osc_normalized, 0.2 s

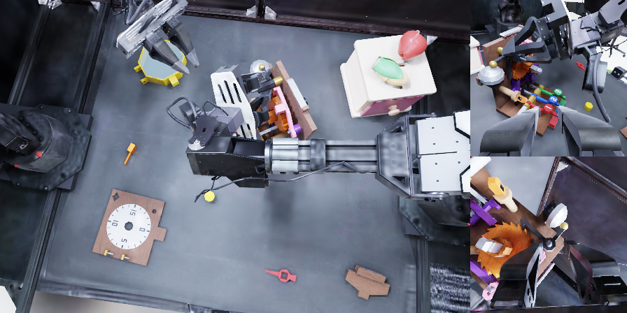R 143 -30 190, 82 -35 -46, 57 35 74, 29. L 158 115 204, -54 -75 -38, -83 53 14, 17. Camera -128 -18 718, 23 4 -97, 13 -99 -1

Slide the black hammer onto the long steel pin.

[-0.002, -0.003, 0.000, 0.002, 0.003, 0.001, 0.12, 0.000, 0.000, 0.000, 0.000, 0.000, 0.000, 0.46]
